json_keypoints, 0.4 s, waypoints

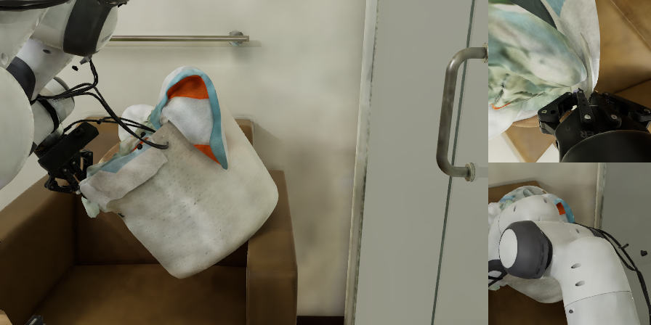R 414 661 16, 50 7 -86, -86 -10 -50, 11. Camera -17 -487 441, 59 75 -29, 79 -62 0
{"arm": {"points": [353.9, 652.1, 119.3, 427.0, 662.5, 23.4, 400.7, 659.5, 8.0]}}

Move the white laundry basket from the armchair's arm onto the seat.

{"arm": {"points": [326.4, 699.7, 41.0, 408.7, 702.4, -46.9, 393.2, 699.7, -59.2]}}
